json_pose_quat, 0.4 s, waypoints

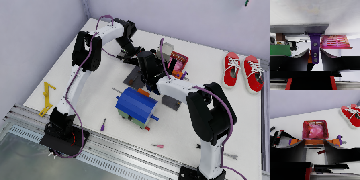R 426 -14 132, 94 -21 -27, -22 -98 -2, 72. L 448 87 63, -13 -63 -77, 97 -23 2, 42. Camera -153 -67 800, 50 17 -85, 33 -94 1
{"right": {"position": [0.426, -0.014, 0.132], "rotation": [0.060, 0.790, -0.093, 0.603], "gripper": 0.072}, "left": {"position": [0.448, 0.087, 0.063], "rotation": [0.218, 0.738, 0.582, -0.263], "gripper": 0.042}}

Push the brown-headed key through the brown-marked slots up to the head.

{"right": {"position": [0.397, -0.008, 0.161], "rotation": [0.065, 0.798, -0.070, 0.595]}, "left": {"position": [0.448, 0.121, 0.099], "rotation": [0.211, 0.737, 0.590, -0.254], "gripper": 0.041}}
